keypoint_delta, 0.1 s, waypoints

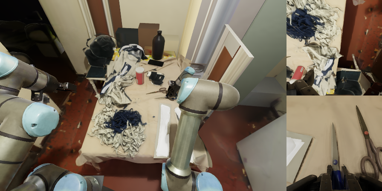R 220 889 737, -42 90 -5, -10 1 99, 22. L -377 463 420, 0 87 50, -100 0 1, 88. Camera 907, 0 77 64, 100 0 0

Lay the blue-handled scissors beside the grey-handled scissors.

R500500500503500476497500524
